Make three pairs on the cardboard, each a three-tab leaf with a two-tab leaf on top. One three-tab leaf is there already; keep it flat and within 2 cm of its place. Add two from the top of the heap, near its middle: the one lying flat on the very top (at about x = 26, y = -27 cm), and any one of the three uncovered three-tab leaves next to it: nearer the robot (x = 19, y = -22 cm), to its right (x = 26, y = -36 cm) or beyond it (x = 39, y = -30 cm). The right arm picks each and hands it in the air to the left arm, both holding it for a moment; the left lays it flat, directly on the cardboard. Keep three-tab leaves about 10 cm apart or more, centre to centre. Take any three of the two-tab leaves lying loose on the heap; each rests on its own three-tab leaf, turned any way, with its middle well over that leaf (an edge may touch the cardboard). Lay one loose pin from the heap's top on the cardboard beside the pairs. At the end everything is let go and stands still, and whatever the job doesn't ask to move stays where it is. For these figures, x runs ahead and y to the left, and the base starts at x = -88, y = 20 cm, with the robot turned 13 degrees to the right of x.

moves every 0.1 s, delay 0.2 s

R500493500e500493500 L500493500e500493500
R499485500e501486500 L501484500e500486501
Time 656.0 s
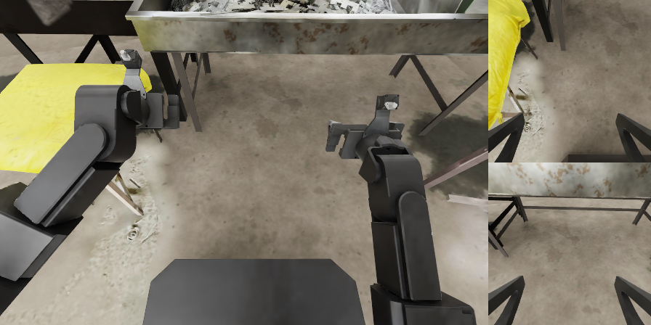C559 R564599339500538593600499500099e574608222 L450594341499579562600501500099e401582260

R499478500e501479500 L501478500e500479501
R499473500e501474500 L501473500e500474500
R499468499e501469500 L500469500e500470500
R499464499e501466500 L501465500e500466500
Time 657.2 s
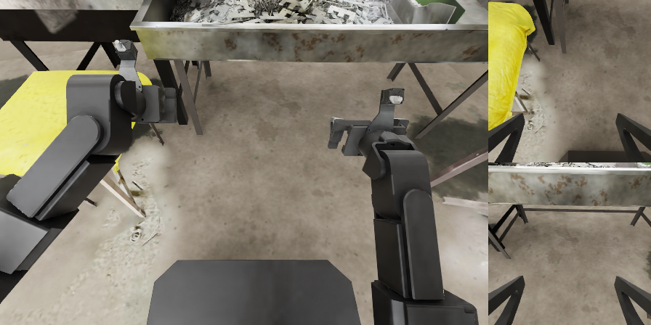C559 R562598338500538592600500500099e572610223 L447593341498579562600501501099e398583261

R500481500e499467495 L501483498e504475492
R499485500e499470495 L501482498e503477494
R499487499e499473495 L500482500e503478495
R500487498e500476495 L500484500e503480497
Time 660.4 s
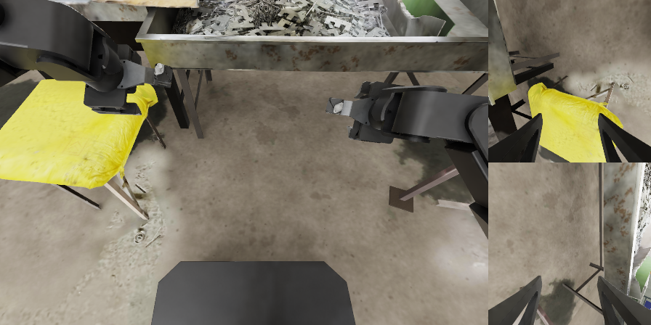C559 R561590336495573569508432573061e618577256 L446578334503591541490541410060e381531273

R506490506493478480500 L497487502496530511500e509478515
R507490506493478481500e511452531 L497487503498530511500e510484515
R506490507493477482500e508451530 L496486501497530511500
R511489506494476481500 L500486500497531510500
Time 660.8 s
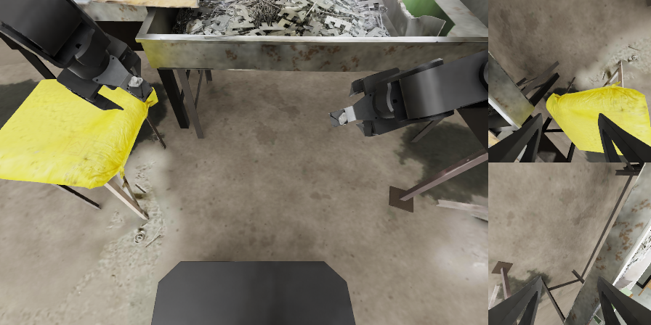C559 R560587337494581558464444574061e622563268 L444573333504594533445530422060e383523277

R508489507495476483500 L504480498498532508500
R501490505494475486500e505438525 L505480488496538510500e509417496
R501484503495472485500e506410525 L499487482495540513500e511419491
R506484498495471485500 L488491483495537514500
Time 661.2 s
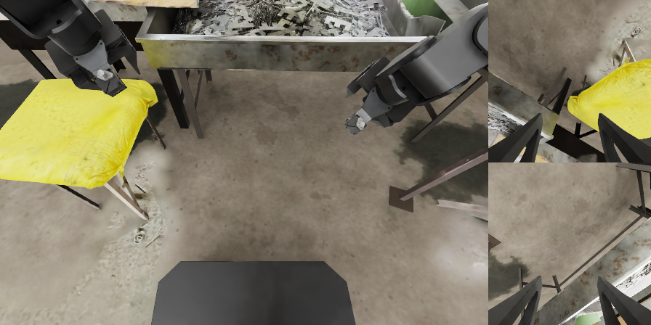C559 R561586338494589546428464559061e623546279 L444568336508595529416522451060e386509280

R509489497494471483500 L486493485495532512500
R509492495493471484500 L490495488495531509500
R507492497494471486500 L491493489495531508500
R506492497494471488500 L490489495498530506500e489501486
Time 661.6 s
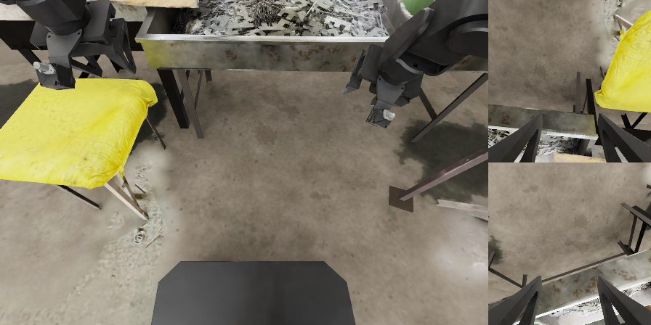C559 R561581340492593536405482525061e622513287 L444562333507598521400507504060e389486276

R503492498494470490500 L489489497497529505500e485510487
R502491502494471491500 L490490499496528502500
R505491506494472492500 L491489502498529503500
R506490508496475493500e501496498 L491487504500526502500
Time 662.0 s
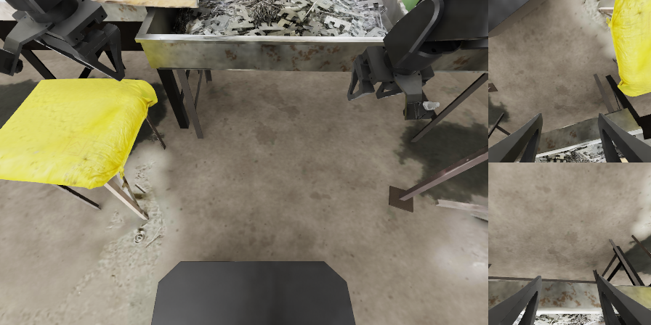C559 R561579337492597522402496481061e618496287 L443558329507599511415500553060e387485272

R506490509497477494500e505505497 L491486505500524502500e495505496
R500493506497482499500 L491487505500518501500e496505498
R507496506498488499500 L493492505500514499500
R507496505499492499500 L493497502499509500500
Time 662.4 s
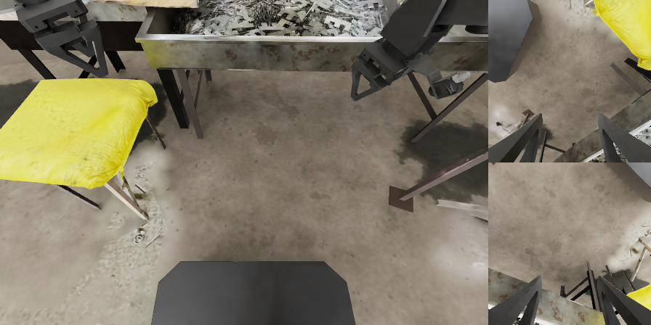C559 R561576337494599511418501443061e617493288 L442553328507600506445499584060e386485271

R507496506500496499500e508511496 L494499503500504501500
R506496505e508511496 L496500502
R503499504501502502500 L497501501
R504499502 L497501501
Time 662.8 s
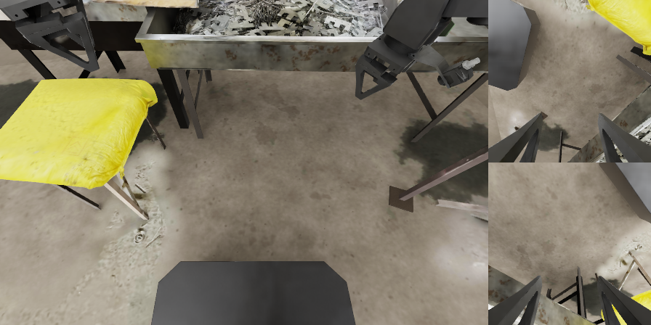C559 R561575338495600508426502433061e618494288 L441552329508600504457500590060e385486271

R504499502 L497501501
R504499501 L498500501
R503499501
R502499501
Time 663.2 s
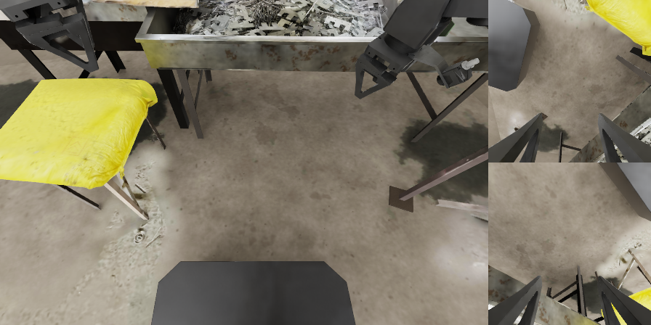C559 R562575338495600508426501433061e619496287 L440552329508600504457500590060e385486271

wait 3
B505500500
B510500500
B515500500
B519500500
B521500500
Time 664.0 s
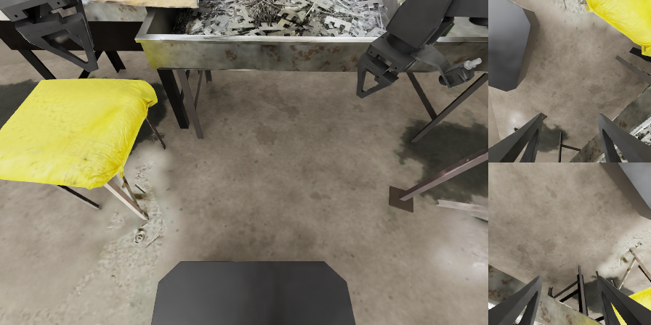C559 R562575339495600508425501434061e619496287 L440552329508600504457500590060e385486271

B521500500
B521500501
B521500501
B521499500
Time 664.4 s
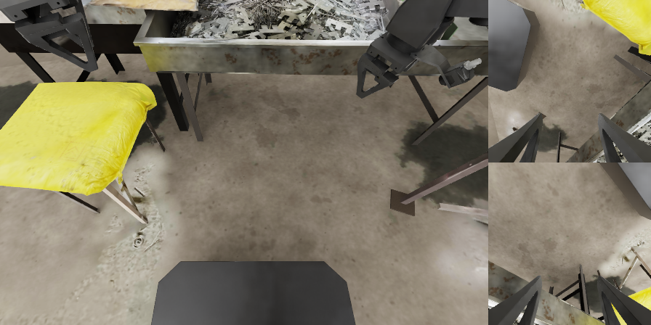C559 R566578341494600508425501433061e622499289 L443555331508600504457500590060e389489273

B521499500
B521499501
B522499501
B522499500
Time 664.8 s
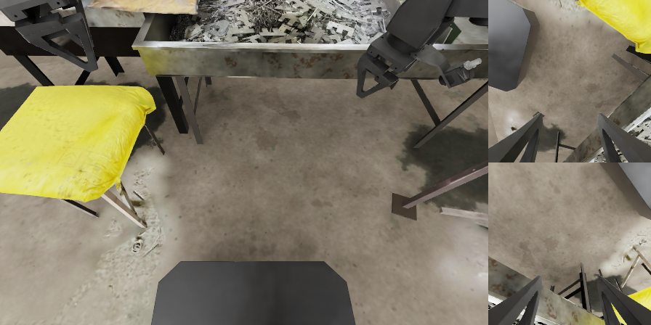C559 R561575338495600508425501434061e617496286 L438552330508600504458500591060e383486272

B522499501
B521499501
B521499500
B521499500
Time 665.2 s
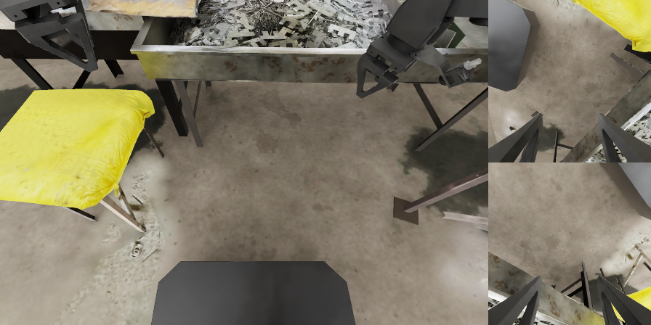C560 R557576336495600508424501435061e612497283 L434553329508600504459500591060e378487271

B521499501
B521499501
B521499500
B521499500
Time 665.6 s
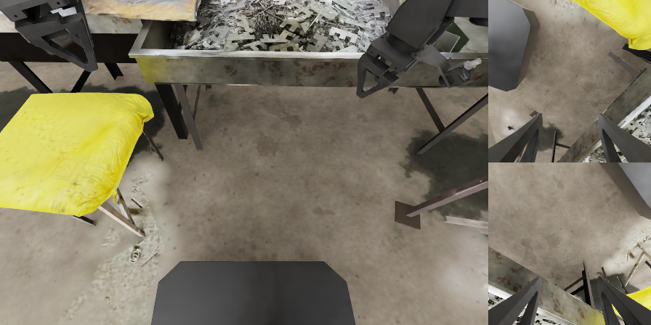C558 R564574340495600508424501435061e619495287 L441551333508600504459500591060e385485276

B521499501
B521499501
B521499501
B521499500
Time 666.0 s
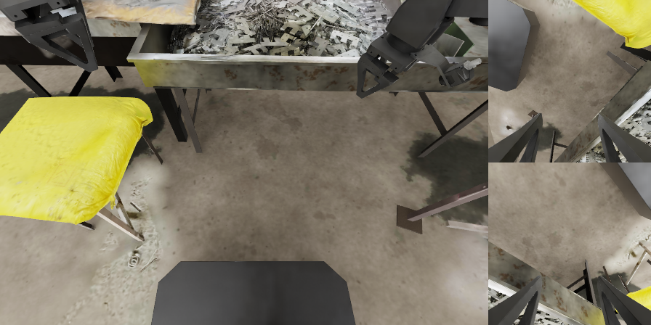C560 R559573337495600508424501434061e615493285 L436550329508600504458500591060e381484271

B521499500
B521499501
B521499501
B521499500
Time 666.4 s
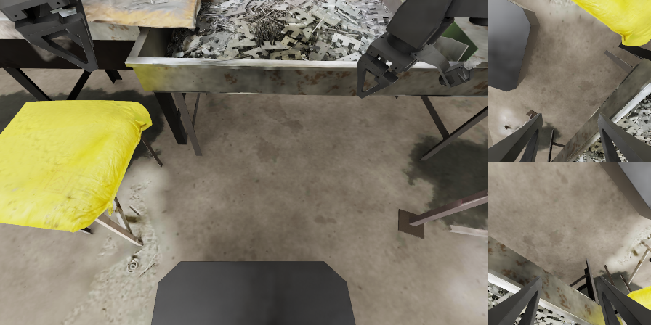C560 R564577336495600508424501435061e620498284 L441554328508600504458500591060e386488271

B522499500
B522499501
B522499501
B521499500
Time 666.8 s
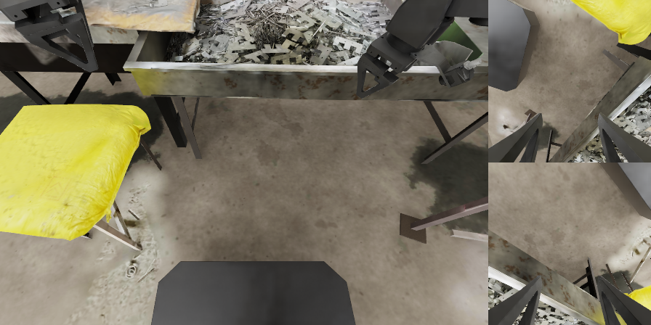C560 R559575339495600508425501434061e615495287 L436552329508600504457500590060e381486271

B521499500
B521499500
B521499501
B521499501
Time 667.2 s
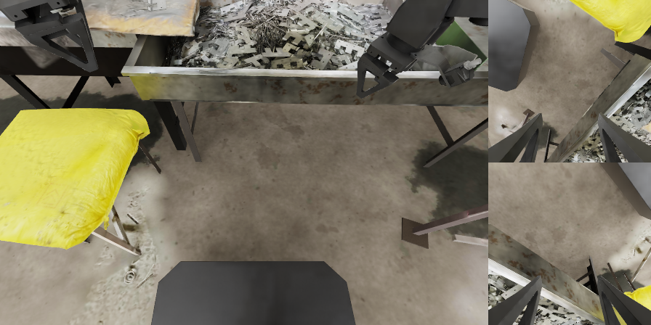C559 R565575337495600508425501434061e622495285 L443551327508600504457500590060e388485269

B521499501
B521499501
B521499500
B521499500
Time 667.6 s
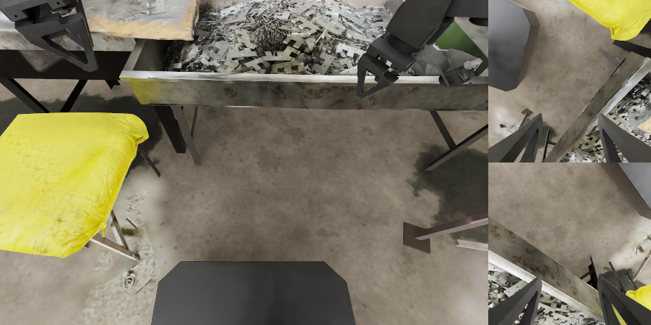C559 R563578340495600508425501434061e620499289 L440555331508600504457500590060e386489273

B521499501
B521499501
B521499500
B521499500
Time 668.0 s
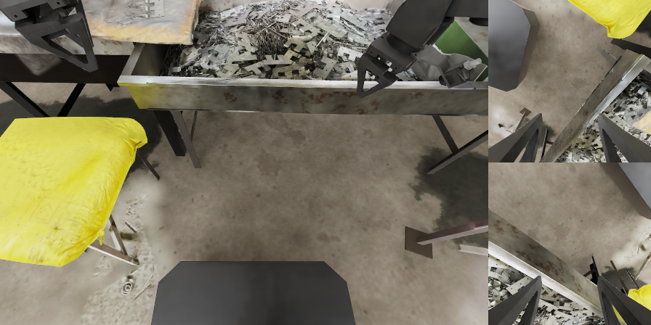C560 R561575338495600508425501434061e618496286 L439552329508600504457500591060e384486271

B521499501
B522499501
B522499501
B522499500
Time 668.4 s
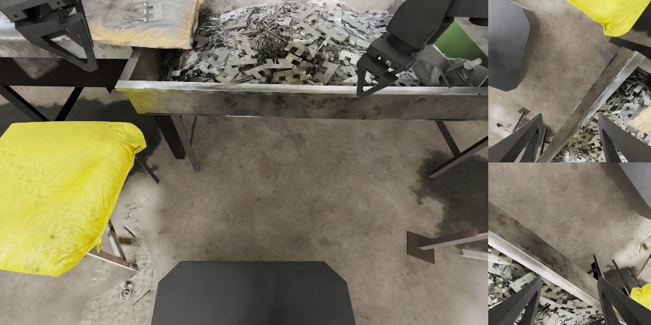C560 R563576338495600508425501434061e619497286 L440553329508600504457500590060e385487271

B521499500
B521499500
B521499500
B521499501
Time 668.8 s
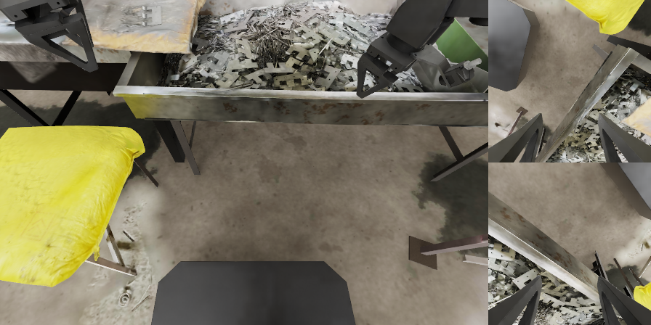C560 R563575338495600508425501434061e619496286 L441552330508600504458500591060e386486272

B521499501
B521499501
B521499500
B521499500
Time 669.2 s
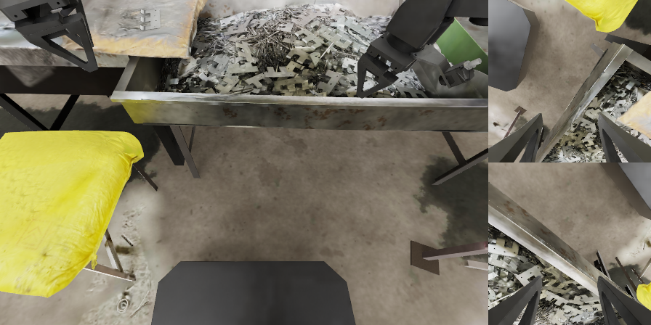C560 R560575334495600508424501434061e616495282 L437552326508600504458500591060e382486268

B521499501
B521499501
B521499500
B521499500
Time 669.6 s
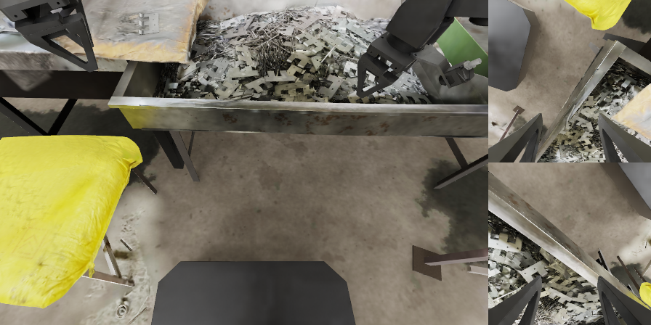C559 R562575338495600508425501434061e619495286 L440552329508600504457500590060e385486270

B521499501
B521499501
B521499501
B521499501
